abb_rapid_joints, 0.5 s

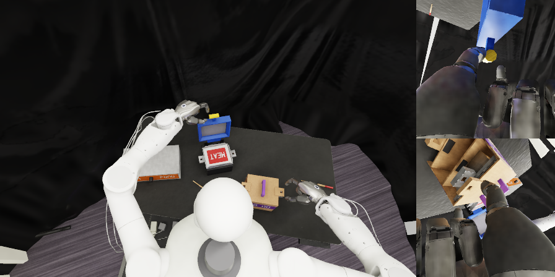R joints 88 -103 -29 110 -81 -6 20, 322 -344 163, 8 59 -80, -99 14 0, 55, tips -47 -66 205, -45 -133 203, -23 -72 106, -6 -78 95, 15 -80 89. L joints 101 -30 -20 60 -69 -4 13, 650 58 313, 21 -60 -78, 90 -19 39, 32, tips -46 78 199, -43 121 199, -18 76 104, 0 81 93, 21 83 87. Camera 10 32 1243, 48 1 -88, 2 -100 0
T_ROB_R: MoveAbsJ [88.3,-102.9,-28.7,110.1,-80.6,-5.8,20.1], vmax, fine, tool0;
T_ROB_R: g_MoveTo 55.1;
T_ROB_R: Set_thumb [-47.4,-65.8,205.3];
T_ROB_R: Set_index [-45.3,-133.3,202.9];
T_ROB_R: Set_middle [-23.3,-71.9,106.0];
T_ROB_R: Set_ring [-5.5,-77.5,94.7];
T_ROB_R: Set_little [15.2,-79.8,88.6];
T_ROB_L: MoveAbsJ [101.3,-30.2,-19.7,59.8,-68.8,-4.3,13.2], vmax, fine, tool0;
T_ROB_L: g_MoveTo 32.2;
T_ROB_L: Set_thumb [-45.8,77.8,198.8];
T_ROB_L: Set_index [-43.3,120.6,199.4];
T_ROB_L: Set_middle [-18.2,76.0,103.9];
T_ROB_L: Set_ring [-0.2,81.3,92.9];
T_ROB_L: Set_little [20.6,83.0,86.7];

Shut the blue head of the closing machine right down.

T_ROB_R: g_MoveTo 57.3;
T_ROB_R: Set_thumb [-47.2,-66.2,205.2];
T_ROB_R: Set_index [-45.1,-132.6,202.9];
T_ROB_L: MoveAbsJ [99.3,-27.8,-19.8,57.8,-69.2,-6.1,13.1], vmax, fine, tool0;
T_ROB_L: g_MoveTo 34.5;
T_ROB_L: Set_thumb [-45.6,78.2,198.7];
T_ROB_L: Set_index [-43.1,120.1,199.3];
T_ROB_L: Set_little [20.6,82.9,86.8];
